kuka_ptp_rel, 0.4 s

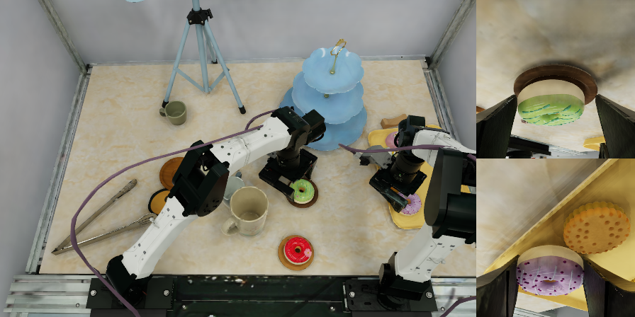R joints -10 97 54 -47 1 -58, 245 -384 16, -2 -1 -100, 73 -68 -1, 60. L joints -51 145 131 -75 5 -104, 279 -113 25, -7 -7 -99, 80 -61 -2, 81. Camera -172 9 979, 49 4 -87, 1 -100 -4

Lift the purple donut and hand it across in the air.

R: PTP_REL {A1 -0.01, A2 0.05, A3 0.01, A4 0.01, A5 0.19, A6 0.10}
R: GRIP(56.2)
L: GRIP(81.5)
